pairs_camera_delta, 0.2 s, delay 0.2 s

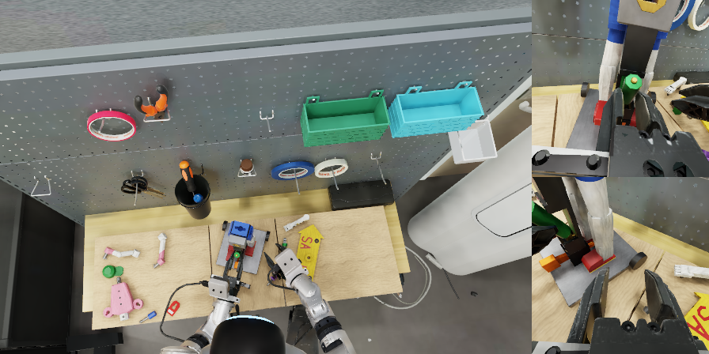R 18 209 1156, -55 -53 65, 81 -54 23, 37. L -78 217 1131, 23 -90 37, 97 22 -8, 15. Camera 1257, 1 -36 -93

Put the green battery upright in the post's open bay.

R: position x=+0 y=+0 z=+0 grip=+1 | L: position x=+0 y=+1 z=+10 rotation rx=-3.8 ry=-0.6 rz=-0.1 grip=-15
